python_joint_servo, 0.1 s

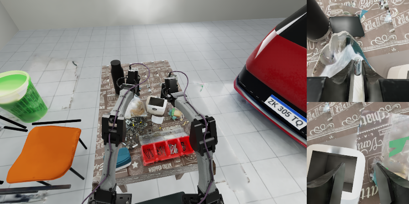R joints 18 128 113 -19 15 15, 597 -75 170, 84 0 -54, -5 -100 -8, 48. L joints -8 140 135 -28 -7 -6, 653 150 173, 84 1 -54, 2 -100 2, 11. Camera -92 46 867, 66 -3 -75, 0 -100 3
right.servo_j([0.309, 2.231, 1.972, -0.334, 0.262, 0.262])
right.gripper.move(0.048)
left.servo_j([-0.148, 2.448, 2.360, -0.487, -0.131, -0.106])
left.gripper.move(0.011)

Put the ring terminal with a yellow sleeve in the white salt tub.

right.servo_j([0.301, 2.245, 2.016, -0.544, 0.251, 0.518])
right.gripper.move(0.041)
left.gripper.move(0.000)
